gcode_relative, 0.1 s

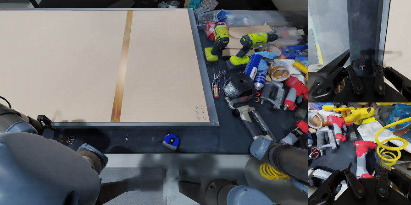R 241 -698 41, 34 -51 -79, -83 -56 1, 74. L 256 474 30, 0 0 -100, 100 0 0, 60. Camera 88 -11 692, 46 -1 -89, 0 -100 1

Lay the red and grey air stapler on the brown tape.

T1 G91 G1 X2.7 Y-3.2 Z-3.6 A0.0 B0.0 C0.0 S74.4
T2 G91 G1 X0.0 Y0.0 Z0.0 A0.0 B0.0 C0.0 S60.0
